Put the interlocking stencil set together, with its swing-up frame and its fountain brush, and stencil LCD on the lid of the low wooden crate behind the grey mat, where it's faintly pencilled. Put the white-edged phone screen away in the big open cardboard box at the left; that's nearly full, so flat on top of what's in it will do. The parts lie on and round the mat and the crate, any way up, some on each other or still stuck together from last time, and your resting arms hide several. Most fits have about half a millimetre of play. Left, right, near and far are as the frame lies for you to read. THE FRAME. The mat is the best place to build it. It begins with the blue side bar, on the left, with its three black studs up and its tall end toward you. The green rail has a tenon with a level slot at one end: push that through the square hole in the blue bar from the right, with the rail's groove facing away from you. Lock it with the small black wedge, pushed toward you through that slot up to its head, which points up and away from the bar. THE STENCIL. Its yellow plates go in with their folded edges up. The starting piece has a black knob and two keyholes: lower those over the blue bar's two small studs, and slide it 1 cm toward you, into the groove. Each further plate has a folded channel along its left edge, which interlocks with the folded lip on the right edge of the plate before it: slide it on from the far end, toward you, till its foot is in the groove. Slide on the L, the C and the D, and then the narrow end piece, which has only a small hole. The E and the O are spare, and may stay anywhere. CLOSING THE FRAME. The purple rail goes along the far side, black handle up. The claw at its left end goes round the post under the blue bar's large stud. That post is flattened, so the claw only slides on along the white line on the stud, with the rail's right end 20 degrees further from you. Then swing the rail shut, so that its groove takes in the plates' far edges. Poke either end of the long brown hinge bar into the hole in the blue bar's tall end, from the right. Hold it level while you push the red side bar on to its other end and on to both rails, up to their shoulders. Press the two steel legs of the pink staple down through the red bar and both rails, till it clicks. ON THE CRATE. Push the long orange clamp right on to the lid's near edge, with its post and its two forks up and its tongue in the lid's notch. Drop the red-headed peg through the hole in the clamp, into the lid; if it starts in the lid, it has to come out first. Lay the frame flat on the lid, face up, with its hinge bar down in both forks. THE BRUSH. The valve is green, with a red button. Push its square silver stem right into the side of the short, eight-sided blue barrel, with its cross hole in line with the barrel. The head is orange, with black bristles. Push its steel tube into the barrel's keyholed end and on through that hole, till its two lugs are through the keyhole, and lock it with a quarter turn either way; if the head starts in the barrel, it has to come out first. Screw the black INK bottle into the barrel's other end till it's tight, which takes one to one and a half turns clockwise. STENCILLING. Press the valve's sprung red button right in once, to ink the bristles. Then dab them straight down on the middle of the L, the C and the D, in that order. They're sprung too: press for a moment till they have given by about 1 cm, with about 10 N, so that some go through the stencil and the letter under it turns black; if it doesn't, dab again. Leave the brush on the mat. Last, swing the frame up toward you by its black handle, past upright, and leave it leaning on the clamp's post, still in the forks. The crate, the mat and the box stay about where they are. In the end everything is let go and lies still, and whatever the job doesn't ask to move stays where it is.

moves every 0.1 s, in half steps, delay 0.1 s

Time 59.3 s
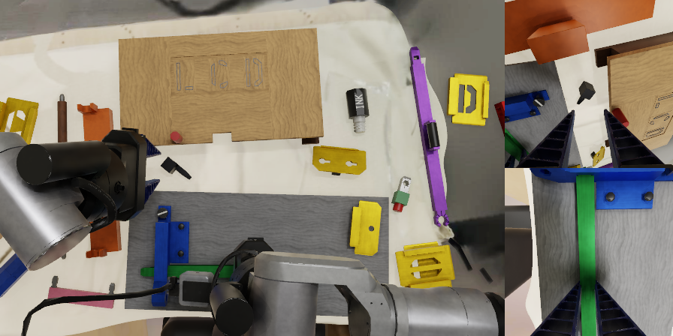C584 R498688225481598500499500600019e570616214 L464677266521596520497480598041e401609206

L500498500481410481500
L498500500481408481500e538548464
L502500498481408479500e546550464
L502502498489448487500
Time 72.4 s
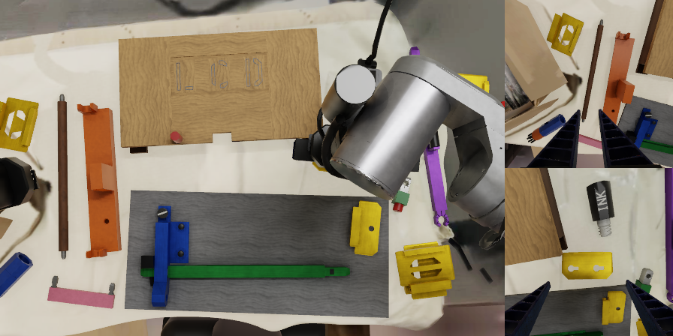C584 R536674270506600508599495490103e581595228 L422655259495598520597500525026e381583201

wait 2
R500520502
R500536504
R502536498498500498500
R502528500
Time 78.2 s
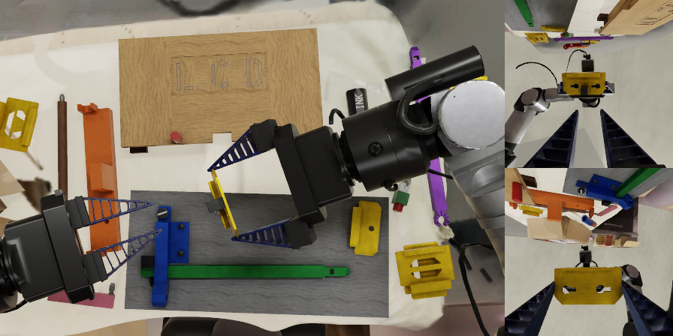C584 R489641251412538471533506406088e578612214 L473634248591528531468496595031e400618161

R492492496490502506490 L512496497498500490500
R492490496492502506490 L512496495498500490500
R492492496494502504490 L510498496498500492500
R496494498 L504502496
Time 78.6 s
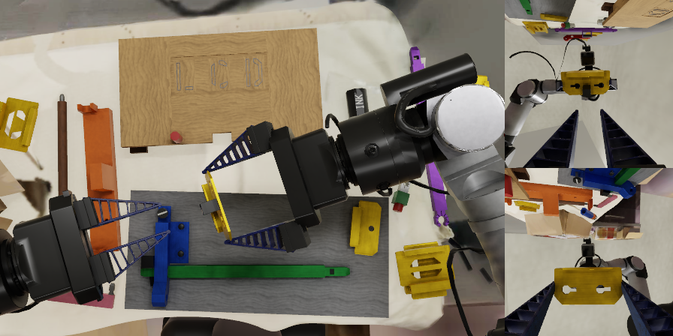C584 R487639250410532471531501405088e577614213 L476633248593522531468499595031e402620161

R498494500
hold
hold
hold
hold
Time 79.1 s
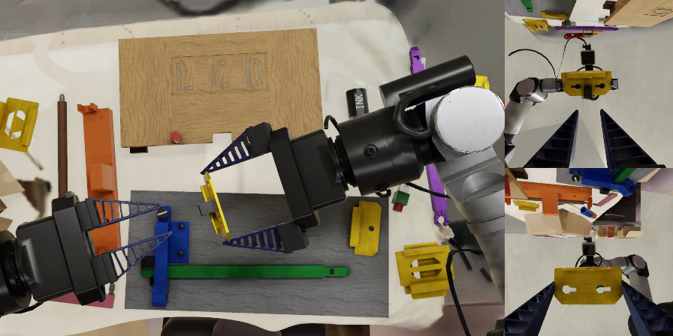C584 R487639250410532471531500405088e577614213 L476633247593521531468500595031e403620160

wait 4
L518506505502500496500
L532510510
L530508509500500496500
L524504509
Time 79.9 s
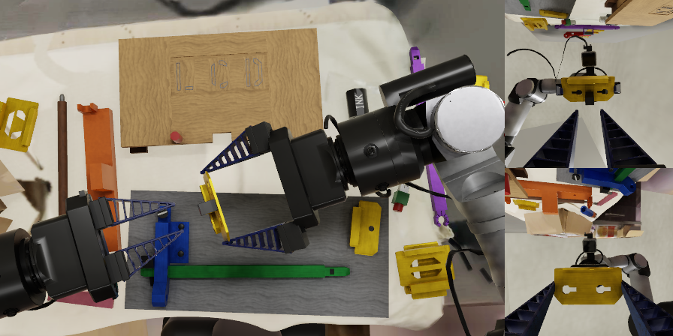C584 R487639250410531471531500405088e577614213 L480634248593519531468500595031e406622161

L522504509
L520502509
L516502507
L516502507
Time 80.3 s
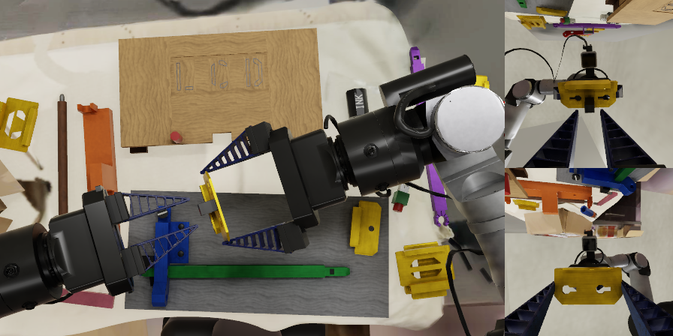C584 R487639250410531471531500405088e577614213 L484635249593518531468500595031e407623163

L514502507
L514502507
L512502507
L508500504502500500469
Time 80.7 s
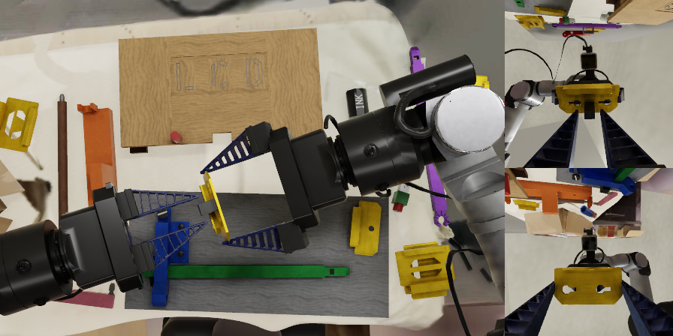C584 R487639250410531471531500405088e577614213 L486636250593518531468500595031e409624164

L504498502502500500469
L502498502500500500483
L502500502500500500488
L502500502500500500488
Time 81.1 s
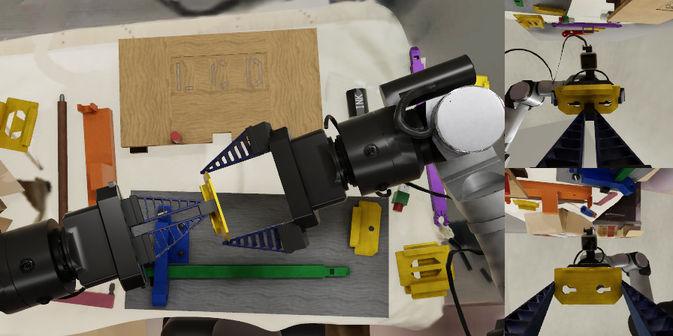C584 R487639250410532471531500405088e577614213 L487636250593518531468500595014e409624164

L502500502500500500488
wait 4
R500500498500500502514
R500500498500500502514
R498502498498500500512
hold
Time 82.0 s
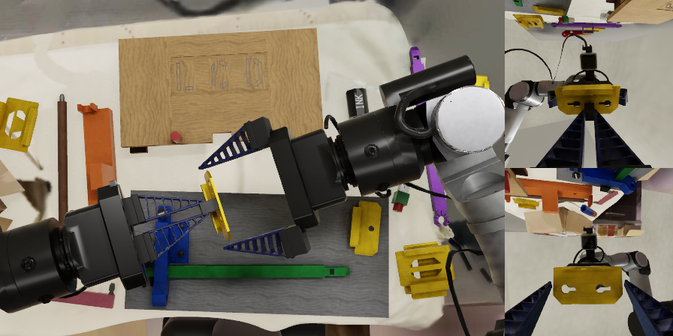C584 R487638250409531471531500405100e577614213 L487636251593518531468500595014e409624164

hold
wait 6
R528490509
R555482517
R551484520
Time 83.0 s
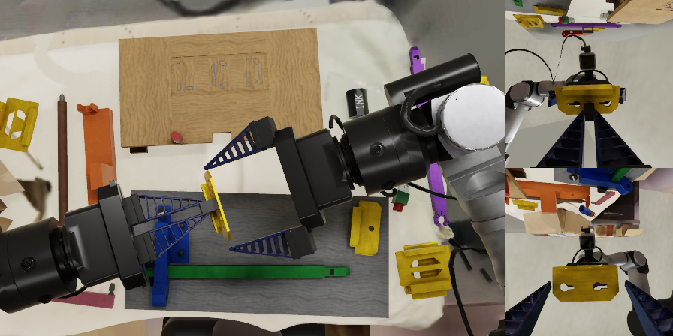C584 R490638251410531470531499405101e578613212 L487636251593518531468500595014e409624164

R536516496505504486460
R533542474505508474460
R523534475503506480460
R513536471503504480468 L500500500537508512490
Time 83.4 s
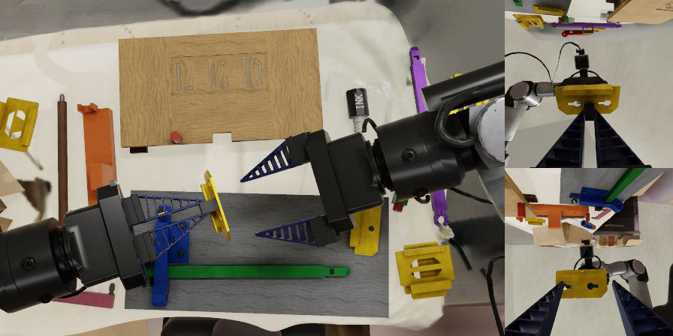C584 R498642250413542475527498404061e585612209 L487636251593518531468500595014e409625164

R514550465505508474481 L500500500573514524490
R512540467505506480493 L500498502559510519490
R510538466503506480500 L500500500561510521490
R512550465505508472500 L500500500577514528490
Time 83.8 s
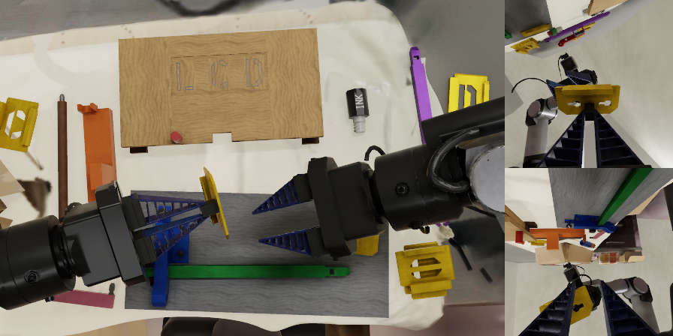C584 R501651244419556480521496402036e591612202 L487636250593517531478457588014e411626165

R510540466505506478500 L500498502559512521490
R510538466505506480500 L500498502561512519490
R514550463505510474500 L500500500577514526490
R510538464503506482500 L500500500557510521490
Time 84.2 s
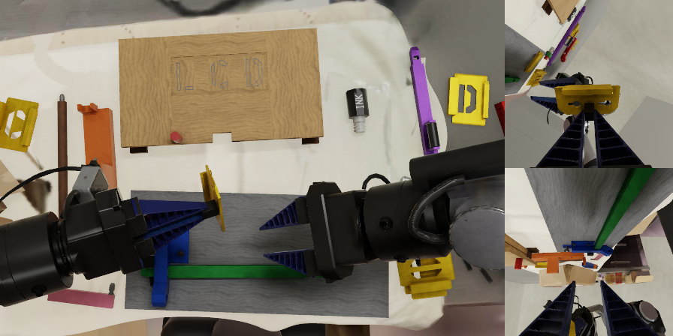C584 R504661238430571487514496401035e596611196 L487636250593517531497416555014e412626166

R508536466503506482500 L500498500561512521490
R514550465505510474500 L500498500579516526490
R508538464505506480500 L502498502559512519490
R508538464505508480500 L502498502559510521490
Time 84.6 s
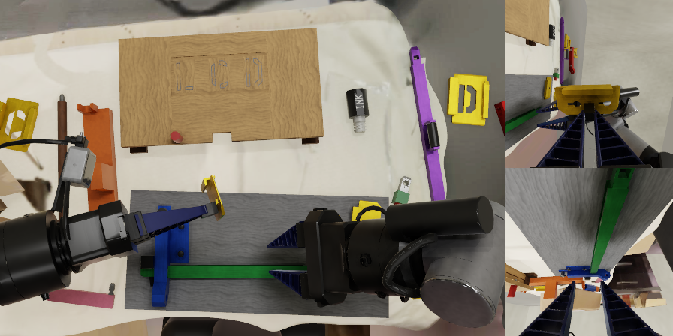C584 R507672230444582494506497400035e598611190 L487636250594517531517401504014e413627167

R512550463507512476500 L500500500579514528490
R506538462503506482500 L500498498561512521490
R499512480500500494500 L500500498565512521490
R498498496 L500500500589516530490
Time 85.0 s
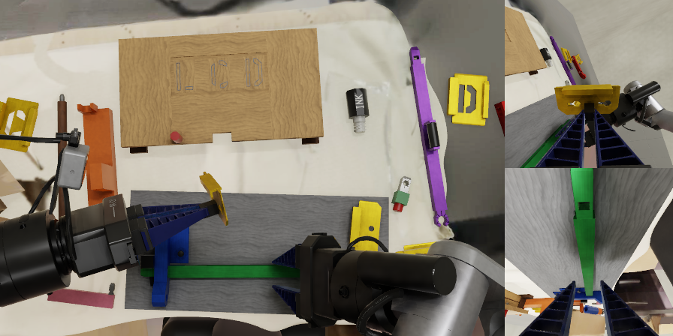C584 R509679225454589500500500400035e598613186 L487636250593517531530414459014e414627166

L500500500597518533490
L500500498597518533490
L494516494554514535490
L490530492514506535490
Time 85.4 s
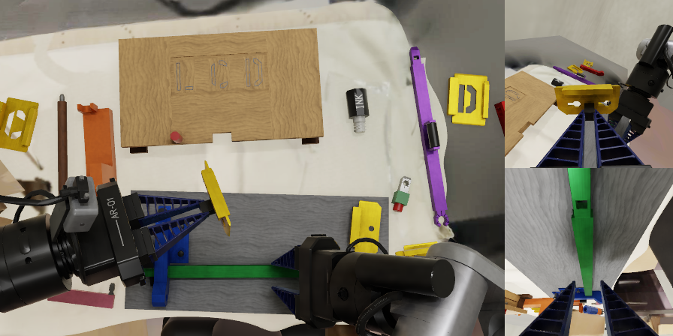C584 R509679225454589500500500400035e598613186 L486638250592522531537469412014e415627165

L490532490506506536490
L493532488504508534490
L493532488504510534490
L491532488504510536490
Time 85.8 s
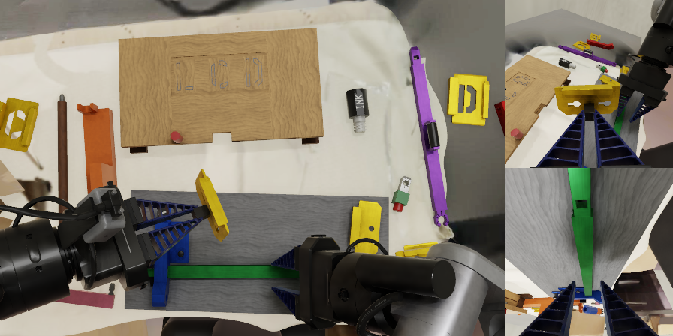C584 R509679225454589500501500400035e598613186 L484644248586542529539480410014e410625167

L491530488504510536490
L493530488504510534490
L493532488502512534490
L493532488502514534490
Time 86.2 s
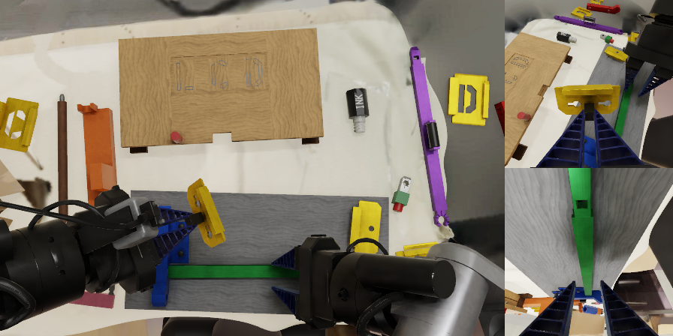C584 R509679225454589500501500400035e598613186 L481652246574563524537492408014e406623173

L490530490502514534490
L490532490500514534490
L490532490500514534490
L490532490498514534490
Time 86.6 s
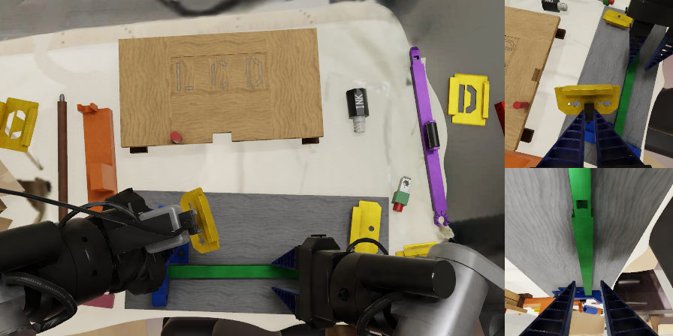C584 R509679225454589500501500400035e598613186 L479659244558580518530500405014e404622182

L490532490498516534490
L490532492498516534490
L488534489496516534490
L490532490494516534490e509476570
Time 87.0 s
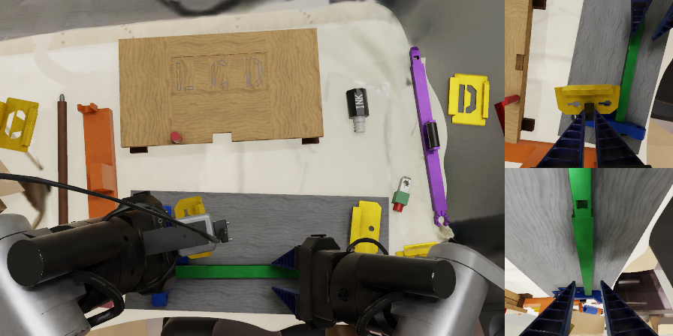C584 R509679225454589500501500400035e598613186 L476666242538592511519504402014e407620193

L494518494497510520490e491470554
L490516498497510518490
L490522494495512520490
L494520496497510518490
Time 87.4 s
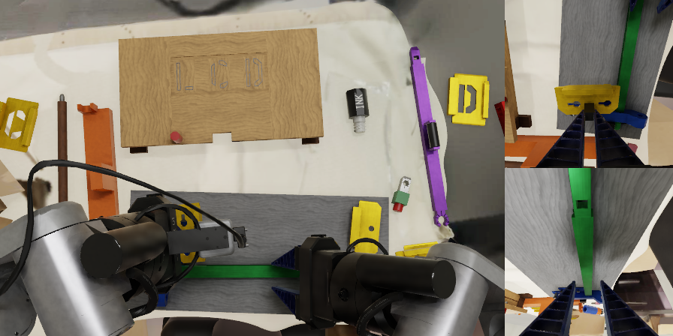C584 R509679225454589500501500400035e598613186 L474671240521598505509503400014e408616205

L496512498499506512490e494472538
L496510498498506510490e490464544
L490512502499508512490
L494514498497506512490
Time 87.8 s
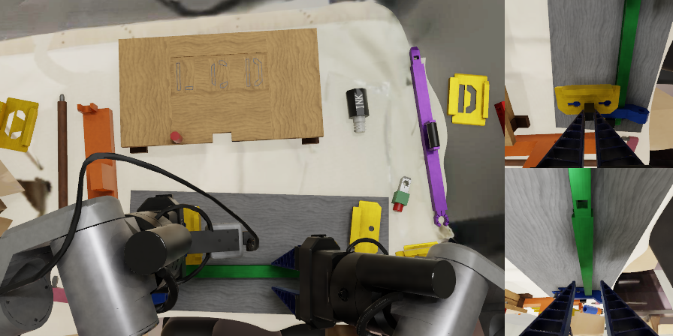C584 R509679225454589500501500400035e598613186 L474674239514599503505502400014e409612211

L494514496497506514490e512478535
L494512498497508514490e510470543
L494508502500506508490
L498504502
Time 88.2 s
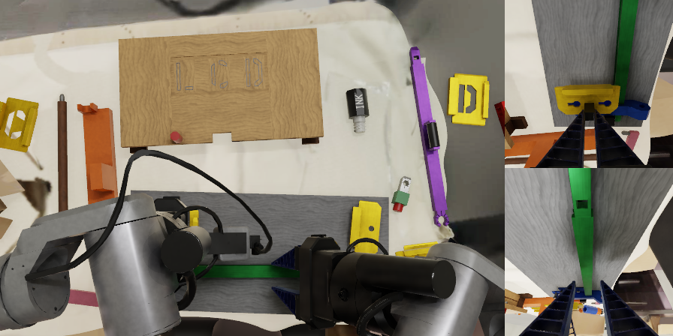C584 R509679225454589500501500400035e598613186 L473676238505600500500500400014e411609217

Le500492508
Le500492508
hold
hold
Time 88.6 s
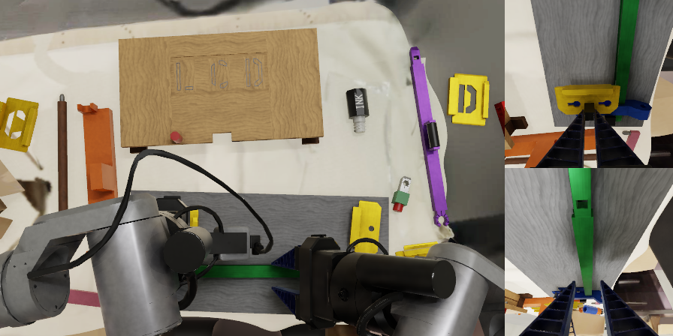C584 R509679225454589500501500400035e598613186 L473676238505600500500500400014e411608218

hold
R490514502 L498512502
R482526503 L496520502
R482524501 L496518500
R488520501 L496516498e495484512
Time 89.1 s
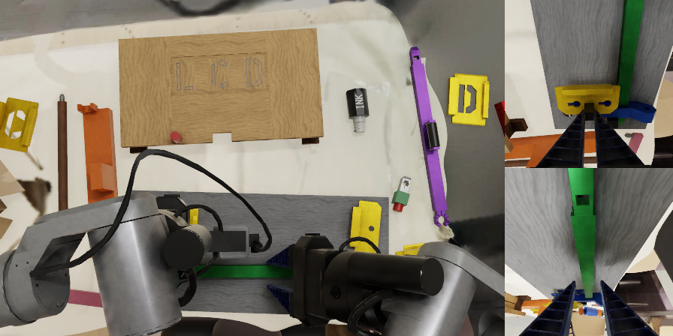C584 R506682225454589500501500400035e595615186 L472679239505600500500500400014e411608218

R490518502 L498516498e495480516
R492516500 L496512502
R492514500 L498510500
R492514500 L498510500
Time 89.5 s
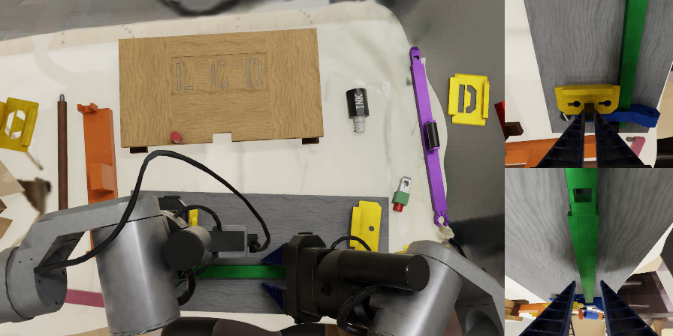C584 R505685225454589500501500400035e594616186 L472681239505600500500500400014e410606219

R494512500 L498508500
R496510502 L498504498e500490510
R494510502 Le499488512
R496508500500500500465
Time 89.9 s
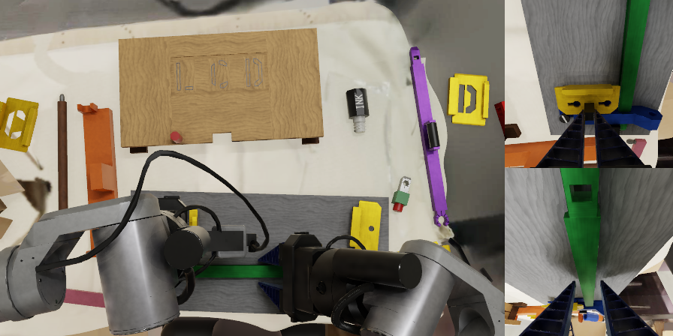C584 R504687226454589500501500400035e592617186 L471683239505600500500500400014e410605219

R498504500500500500465
R500502500500500500480
R500502500500500500482
R500502500500500500482
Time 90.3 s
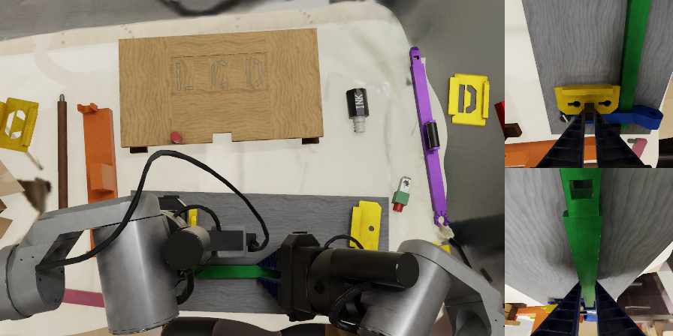C584 R503687226454589500501500400019e592618186 L471683239505600500500500400014e410605220

R500502500500500500482
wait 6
L500506500
L500512500
L498514500498500500490
L500514496
L500516496
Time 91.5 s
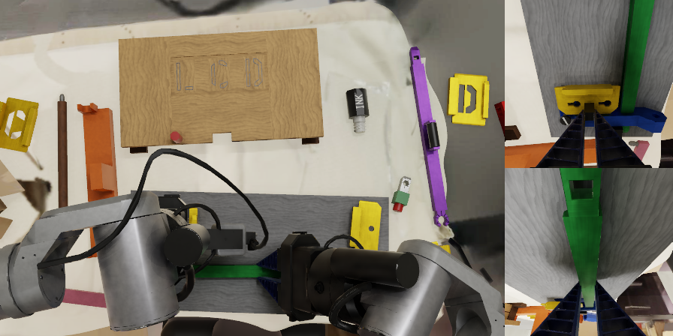C584 R503687226454589500501500400019e592618186 L471684239505600500500500400014e410605219

L500516498
L500500500
hold
hold
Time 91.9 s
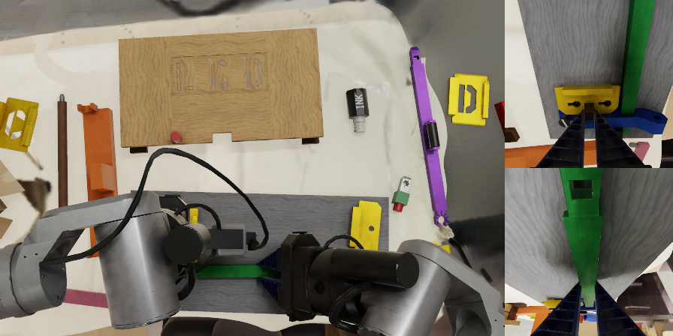C584 R503687226454589500501500400019e592618186 L471685239505600499500499400014e410605219

hold
L498500500
L496500498
L498506498
L498512500
L500512500
L498506500
L500502498
hold
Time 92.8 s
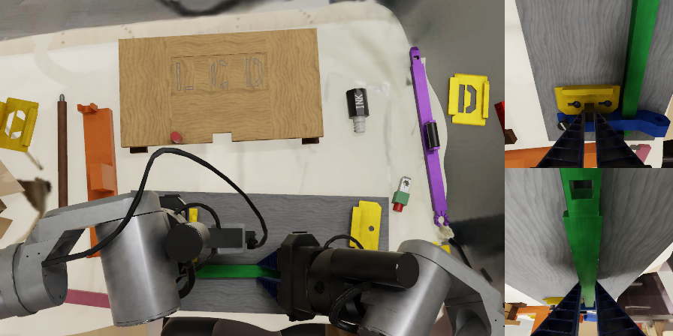C584 R503687226454589500501501400019e592618186 L471686239505600499500499400014e410606219

hold
L500502494
L499500488
L499500486
L497500488
L497500486
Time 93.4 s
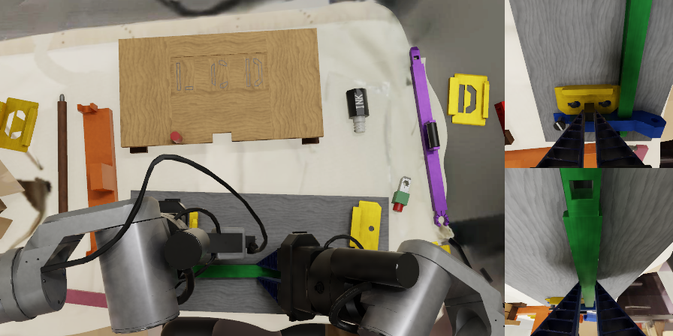C584 R503687226454589500501501400019e592618186 L471686237506600499500499400014e410606218

L497500488
L498500494
L498500496
L498500496
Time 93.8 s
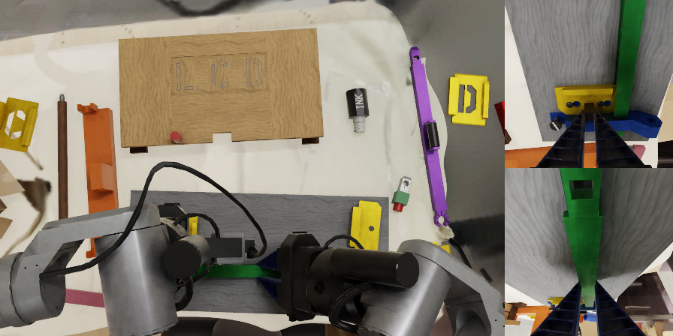C584 R503687226454589500501501400019e592618186 L471686236505600500500500400014e409606218

L498500496
L498500496
L500500500
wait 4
L500500500500500500514
L500500500500500500506
hold
hold
hold
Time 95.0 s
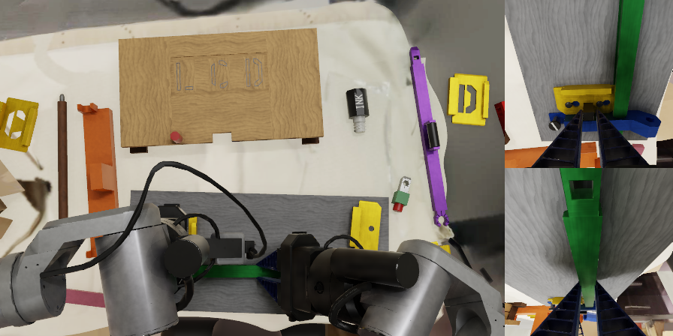C584 R503687226454589500501501400019e592618186 L471686235505600499500499400020e409606218

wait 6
R502502500498500498514 L500486500
R502502500498500498514 L498472500
R514474499500500500512 L498452502
R526444499 L496440502
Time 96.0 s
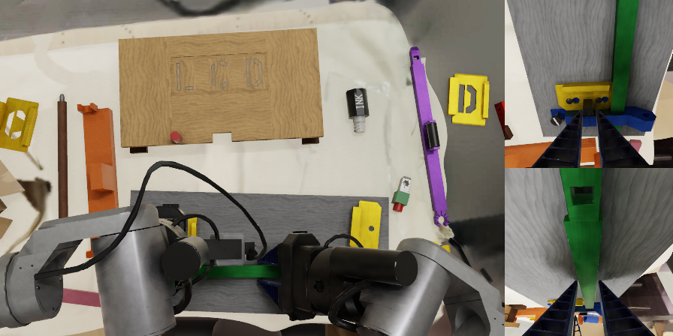C584 R504687225454589499501500400031e593617187 L471683235505600499500499400020e409605218

R550450502502498494540 L498462502500470500530
R562466503503496488540 L500486502498438500530
R560478501501498486540 L500500498496438500519e500502498
R560482501503498486523 L498502500496440500500e498498500
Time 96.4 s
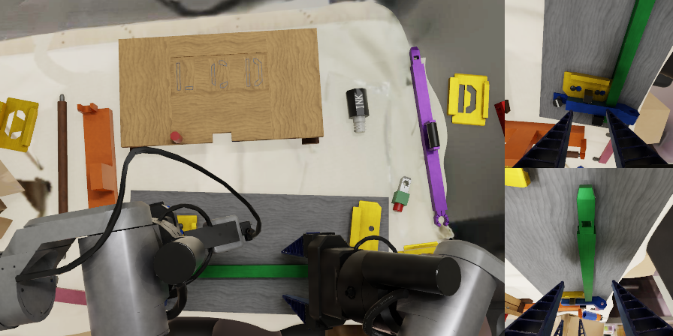C584 R515679225459591500502500400072e600611187 L471676235506600500528498404047e408605219

R566484503503496484510 L496500502496436500500
R566488501501496484500 L498500500496438500500
R564488503503494484500 L500500498496438502500
R568488501503494484500 L498500498496434502500e498502498
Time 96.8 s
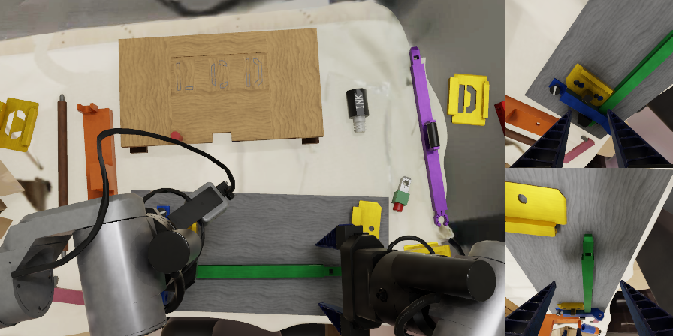C584 R528677226470595500504501400088e605604187 L471676236506600500569496428049e408606218

R566488501501496486500 L498502498496438500500e494494500
R566488501501496484500 L496500502496440500500
R570486501503496482500e518472491 L500500500496434500500
R566488499501496484500e517474489 L498502498496438500500
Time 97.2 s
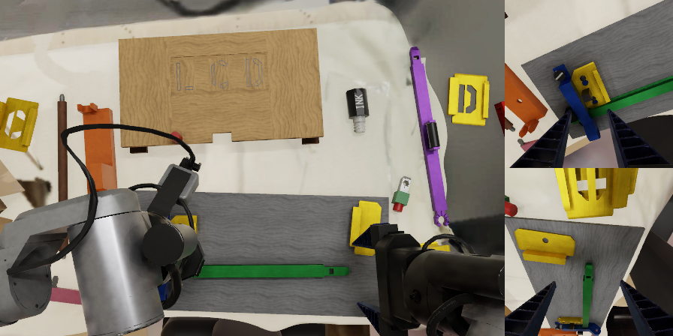C584 R544674226483598501508502400088e611596186 L471676236506600500597495475049e408607216

R566488499501496484500 L498500496496438500500e494500496
R570488501501496484500 L498500498494434500500e492494500
R566488501501496484500 L498500500496440502500
R566488501501496484500 L500500500496438502500
